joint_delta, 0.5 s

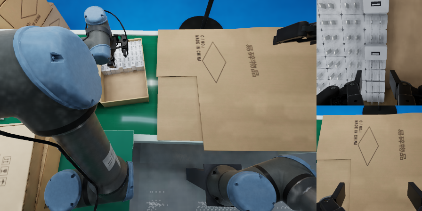R joints -72 -54 -112 -77 82 14, 374 -337 435, 48 0 -88, 2 -100 1, 87. L joints -82 -116 -110 -41 92 89, 584 243 25, 5 5 -100, -99 -14 -5, 42. Camera 80 -3 768, 33 1 -94, 1 -100 0

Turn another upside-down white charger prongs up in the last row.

L304376624348893235499
